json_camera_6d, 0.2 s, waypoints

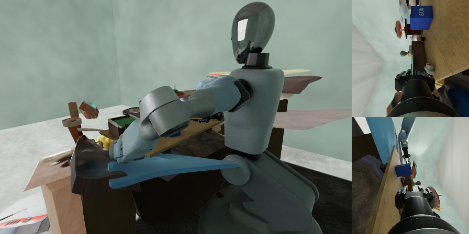R 91 -9 1217, -99 2 -11, 0 -99 -12, 47. L -248 49 1048, -17 -29 94, 1 96 29, 19. Camera 1052, -1 -96 -29
{"right": {"position": [0.091, -0.009, 1.217], "rotation": [0.112, 0.122, -0.986, -0.003, -0.992, -0.123], "gripper": 0.047}, "left": {"position": [-0.248, 0.049, 1.048], "rotation": [0.986, -0.054, 0.160, 0.005, 0.956, 0.294], "gripper": 0.019}}

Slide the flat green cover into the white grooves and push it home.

{"right": {"position": [0.091, -0.009, 1.217], "rotation": [0.112, 0.122, -0.986, -0.002, -0.992, -0.123], "gripper": 0.047}, "left": {"position": [-0.243, 0.053, 1.044], "rotation": [0.986, -0.055, 0.158, 0.007, 0.957, 0.289], "gripper": 0.020}}
